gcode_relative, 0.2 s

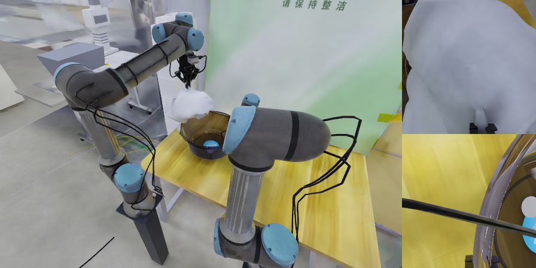R 481 -6 140, 7 19 -98, 36 91 21, 15. L 494 282 426, -1 0 -100, -82 57 0, 9. Camera -330 -189 886, 69 33 -64, 43 -90 -1

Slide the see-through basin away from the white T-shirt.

T1 G91 G1 X-0.4 Y-11.7 Z0.9 A0.0 B0.1 C-0.4 S0.0
T2 G91 G1 X-2.8 Y-0.6 Z-2.0 A0.0 B0.0 C0.5 S0.0
